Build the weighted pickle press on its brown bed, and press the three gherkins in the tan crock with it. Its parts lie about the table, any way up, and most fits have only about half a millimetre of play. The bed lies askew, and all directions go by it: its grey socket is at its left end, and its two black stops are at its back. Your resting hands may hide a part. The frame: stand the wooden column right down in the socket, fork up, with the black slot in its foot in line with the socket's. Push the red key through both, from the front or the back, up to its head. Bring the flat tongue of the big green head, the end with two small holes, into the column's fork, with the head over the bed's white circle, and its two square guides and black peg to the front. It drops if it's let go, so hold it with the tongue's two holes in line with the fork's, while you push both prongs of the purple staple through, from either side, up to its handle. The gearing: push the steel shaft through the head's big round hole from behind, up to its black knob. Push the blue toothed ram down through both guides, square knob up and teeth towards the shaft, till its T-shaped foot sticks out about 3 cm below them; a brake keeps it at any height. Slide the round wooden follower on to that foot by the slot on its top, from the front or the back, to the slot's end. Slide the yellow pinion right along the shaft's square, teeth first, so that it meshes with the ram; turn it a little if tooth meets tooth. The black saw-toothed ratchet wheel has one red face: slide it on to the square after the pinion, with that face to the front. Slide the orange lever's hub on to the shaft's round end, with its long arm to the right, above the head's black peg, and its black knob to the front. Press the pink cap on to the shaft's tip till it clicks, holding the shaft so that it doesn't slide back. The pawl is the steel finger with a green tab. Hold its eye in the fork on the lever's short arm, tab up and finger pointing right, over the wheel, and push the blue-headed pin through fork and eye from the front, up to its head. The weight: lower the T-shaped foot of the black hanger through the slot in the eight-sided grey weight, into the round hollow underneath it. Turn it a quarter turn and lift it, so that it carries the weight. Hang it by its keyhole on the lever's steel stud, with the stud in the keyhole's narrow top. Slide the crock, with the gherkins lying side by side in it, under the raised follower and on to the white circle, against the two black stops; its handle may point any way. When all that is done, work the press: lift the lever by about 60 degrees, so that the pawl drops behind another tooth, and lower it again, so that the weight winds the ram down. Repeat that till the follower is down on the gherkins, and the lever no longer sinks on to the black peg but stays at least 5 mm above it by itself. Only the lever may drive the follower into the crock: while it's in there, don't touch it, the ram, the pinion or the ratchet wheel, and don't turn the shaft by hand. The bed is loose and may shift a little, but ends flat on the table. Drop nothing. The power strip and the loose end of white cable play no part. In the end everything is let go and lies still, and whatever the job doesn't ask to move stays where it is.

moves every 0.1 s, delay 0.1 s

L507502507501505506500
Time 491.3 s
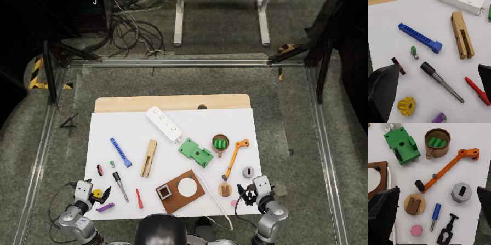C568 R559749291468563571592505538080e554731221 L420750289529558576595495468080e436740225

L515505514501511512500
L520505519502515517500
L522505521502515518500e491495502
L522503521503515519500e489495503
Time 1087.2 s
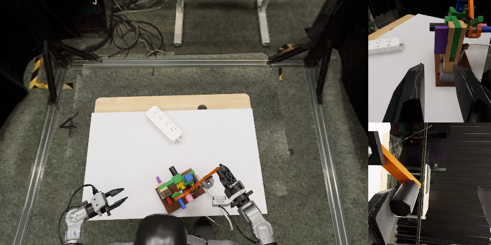C568 R530724297450511586494401509080e565714213 L446746279584525549550500414029e417720213

R504505502
R507509504
R511516507
R513522508
R514528509
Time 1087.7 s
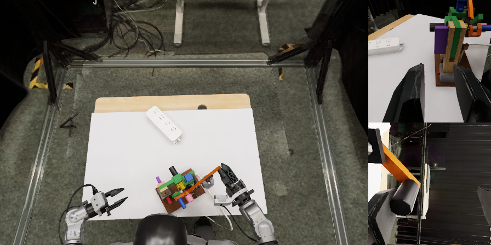C568 R532727299450510586495400509080e565715215 L446746279584525549550500414029e417720213

R514531509
R513536508
R512539507
R509541505
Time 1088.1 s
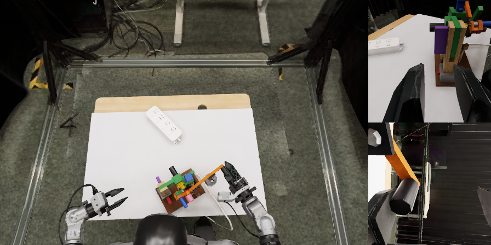C568 R537737303451509587495400508080e565718220 L446746279584525549550500414029e417720213

R507543503
R504543501
R502544500
R499542498
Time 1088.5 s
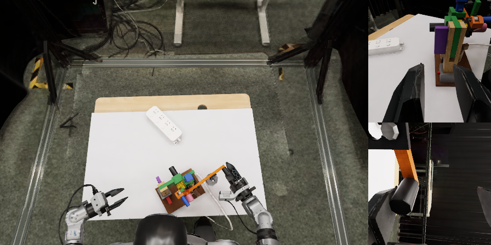C568 R539749305452509587495400508080e563723225 L446746279584525549550500414029e417720213

R497541497
R495537496498499499500
R494534495
R493529495
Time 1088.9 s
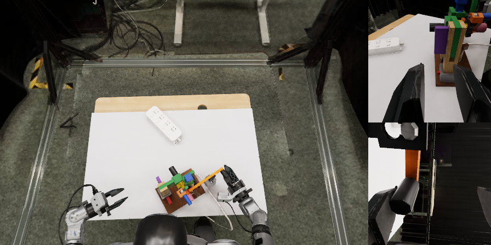C568 R538761305452509587495400508080e559727229 L446746279584525549550500414029e417720213

R493525495
R494517496
R496510496
R498501497
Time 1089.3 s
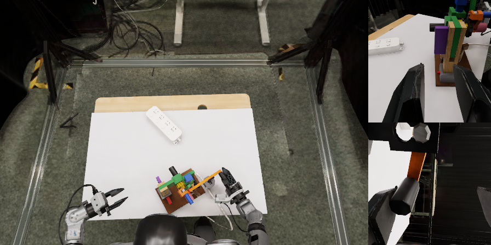C568 R538765304452508588495400507080e558729231 L446746279584525549550500414029e417720213

R499495498498498499500
R501486500
R503479502
R502471502
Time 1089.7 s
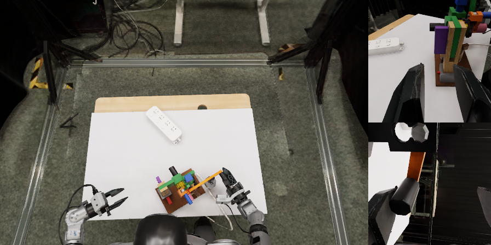C568 R538762303452511587494401509080e559727229 L446746279584525549550500414029e417720213

R502466503
R500462502
R498460501
R495459499
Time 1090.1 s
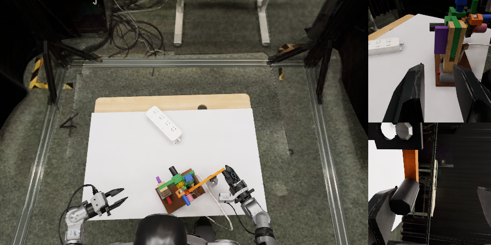C568 R539751303452512587494401510080e563723224 L446746279584525549550500414029e417720213

R493458498
R490458497
R489459496
R487462494
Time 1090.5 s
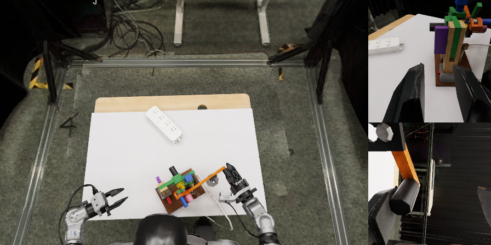C568 R538739302452512587494401510080e565718219 L446746279584525549550500414029e417720213

R486464493
R485469493
R485472493
R487478493
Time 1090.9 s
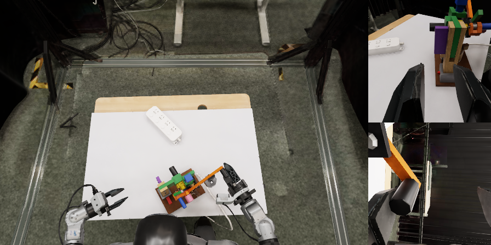C568 R533728299452511587494401509080e565715215 L446746279584525549550500414029e417720213

R488482493
R492489496
R496495498
hold
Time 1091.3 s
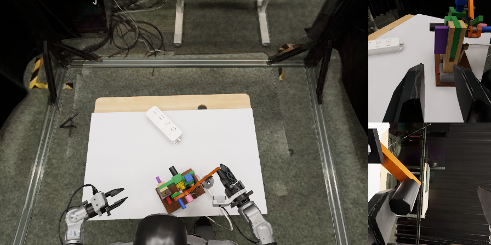C568 R530724298451510587495401509080e565713213 L446746279584525549550500414029e417720213

hold
hold
R503505501
R506509503
R510517506
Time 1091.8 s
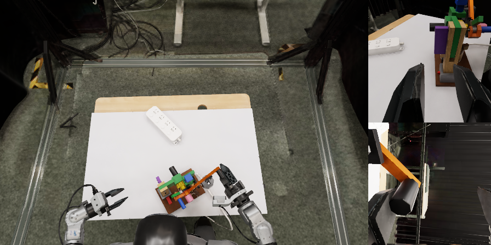C568 R531724298451510586495400508080e565714214 L446746279584525549550500414029e417720213

R512522508
R513528509
R513531508
R512536507
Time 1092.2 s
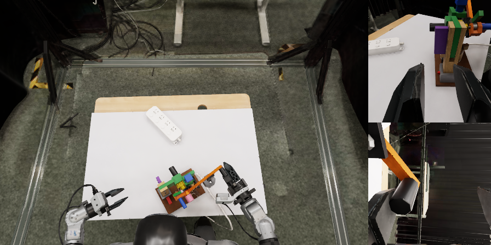C568 R535731301451509587496400508080e565716217 L446746279584525549550500414029e417720213

R511539507
R508542505
R506542504
R504543502498499498500
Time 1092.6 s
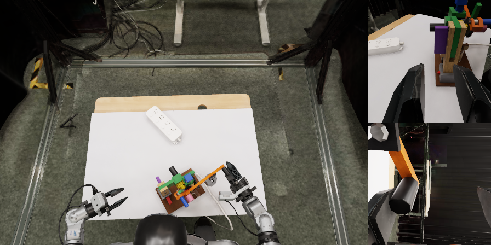C568 R539743304452508587496400507080e564721222 L446746279584525549550500414029e417720213

R502543500498499498500
R499542498498499498500
R497540497498499498500
R494536496498498498500
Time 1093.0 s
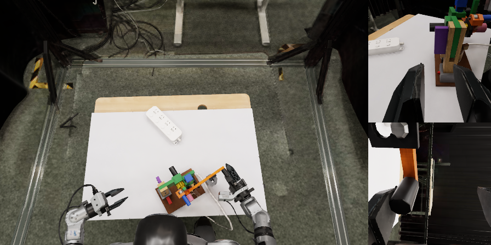C568 R539755305453508588496400507080e561725227 L446746279584525549550500414029e417720213

R493534496498498498500
R493530495497498498500
R494527494497498498500
R496518495498498498500
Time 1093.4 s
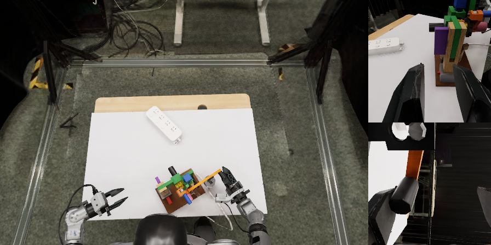C568 R537763304452507587496400507080e558729230 L446746279584525549550500414029e417720213

R496514496497498498500
R498504496497498498500
R500496498497498498500
R501487499497498498500
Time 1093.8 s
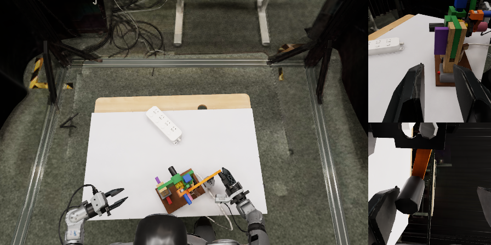C568 R537764304452509587495400507080e558728230 L446746279584525549550500414029e417720213

R503480501
R502473501
R502466503
R499461502
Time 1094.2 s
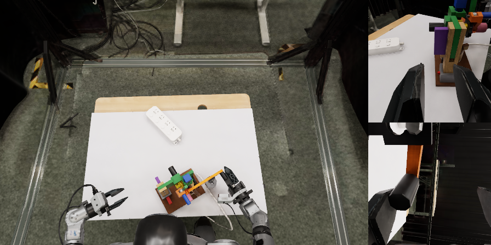C568 R540757303452513587492401510080e561725226 L446746279584525549550500414029e417720213

R496459501
R493457499
R491456498
R488457496
